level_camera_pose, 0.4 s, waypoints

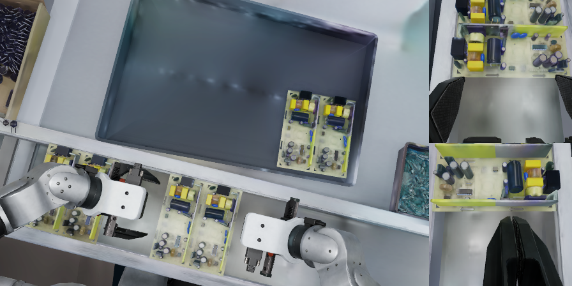R 57 753 -2, -62 76 19, 24 -5 97, 0. L -107 748 30, 66 73 -16, -23 -1 -97, 81. Camera 851, 0 98 18, 100 0 0
R514688250438576519524495597000 L473687258566573484477499403081

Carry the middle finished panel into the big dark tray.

R514692249438576519524495597000 L473691256565574484477499403082
